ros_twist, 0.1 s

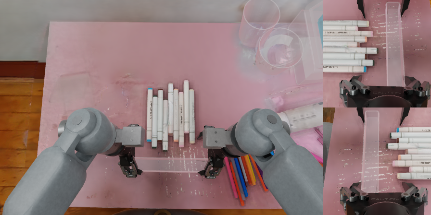R 302 -100 10, 0 34 -94, 100 0 0, 91. L 304 53 11, 0 -34 -94, -100 1 0, 92. Camera 117 0 1097, 28 0 -96, 1 -100 0

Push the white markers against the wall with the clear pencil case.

right_twist: {linear: {x: 0.130, y: 0.004, z: -0.003}, angular: {x: 0.00, y: 0.00, z: 0.00}}
right_gripper: {position: 0.092}
left_twist: {linear: {x: 0.130, y: -0.002, z: 0.000}, angular: {x: 0.00, y: 0.00, z: 0.00}}
left_gripper: {position: 0.092}
